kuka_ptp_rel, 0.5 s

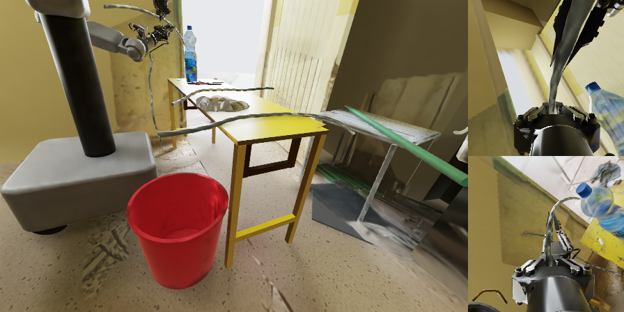R joints 9 65 -57 105 132 -25 19, 354 262 319, -3 87 -49, 50 -41 -77, 13. L joints 80 -69 -15 -99 23 -10 -63, 442 361 305, 77 45 46, 63 -67 -40, 13. Camera 176 -1029 199, 42 78 -47, 90 -43 7

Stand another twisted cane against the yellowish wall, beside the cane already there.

R: PTP_REL {A1 0.06, A2 0.00, A3 -0.03, A4 0.00, A5 0.00, A6 0.01, A7 -0.08}
R: GRIP(41.4)
L: GRIP(0.0)
